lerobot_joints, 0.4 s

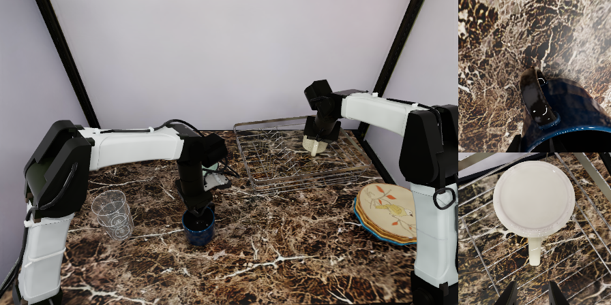R joints 19 122 105 -45 21 33, 514 -295 139, 53 -20 -83, -35 -94 0, 30. L joints -47 118 95 -66 1 11, 263 105 77, -2 -1 -100, -86 -52 2, 27. Camera -179 20 667, 76 -1 -65, -1 -100 0
{"right_j1.pos": 19.0, "right_j2.pos": 121.6, "right_j3.pos": 104.7, "right_j4.pos": -44.8, "right_j5.pos": 20.6, "right_j6.pos": 32.9, "right_grip.pos": 32, "left_j1.pos": -47.4, "left_j2.pos": 118.5, "left_j3.pos": 94.7, "left_j4.pos": -65.5, "left_j5.pos": 1.0, "left_j6.pos": 11.3, "left_grip.pos": 29}

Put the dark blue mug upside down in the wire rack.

{"right_j1.pos": 19.0, "right_j2.pos": 121.9, "right_j3.pos": 104.8, "right_j4.pos": -44.8, "right_j5.pos": 20.5, "right_j6.pos": 33.0, "right_grip.pos": 32, "left_j1.pos": -46.6, "left_j2.pos": 118.6, "left_j3.pos": 93.4, "left_j4.pos": -64.9, "left_j5.pos": 0.1, "left_j6.pos": 12.7, "left_grip.pos": 22}
